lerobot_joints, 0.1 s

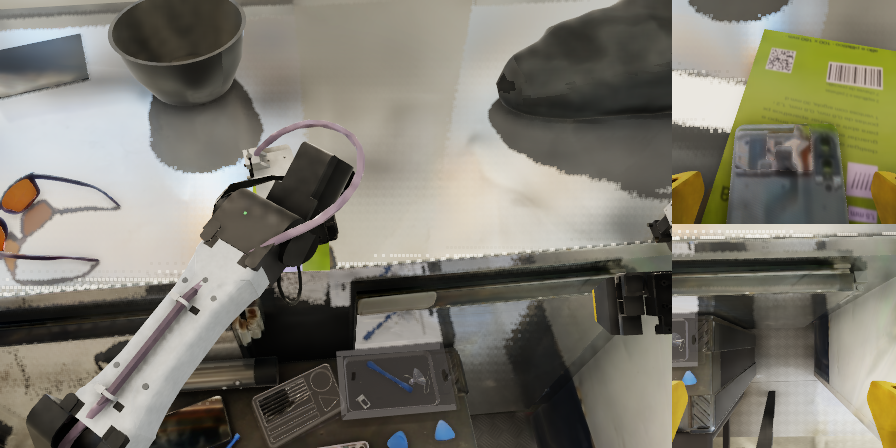R joints -12 76 98 -83 -6 -10, 274 -350 324, 50 0 -87, 0 -100 0, 94. L joints -36 119 128 -65 -31 -39, 455 79 273, 69 13 -71, 21 -98 2, 84. Camera 9 26 865, 59 -3 -81, -6 -100 0
{"right_j1.pos": -12.0, "right_j2.pos": 75.6, "right_j3.pos": 98.3, "right_j4.pos": -83.4, "right_j5.pos": -5.5, "right_j6.pos": -10.0, "right_grip.pos": 100, "left_j1.pos": -36.4, "left_j2.pos": 119.2, "left_j3.pos": 127.7, "left_j4.pos": -64.8, "left_j5.pos": -30.6, "left_j6.pos": -39.2, "left_grip.pos": 89}

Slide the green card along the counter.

{"right_j1.pos": -12.0, "right_j2.pos": 75.6, "right_j3.pos": 98.3, "right_j4.pos": -83.4, "right_j5.pos": -5.5, "right_j6.pos": -10.0, "right_grip.pos": 100, "left_j1.pos": -36.3, "left_j2.pos": 120.8, "left_j3.pos": 128.3, "left_j4.pos": -66.0, "left_j5.pos": -30.6, "left_j6.pos": -39.6, "left_grip.pos": 88}
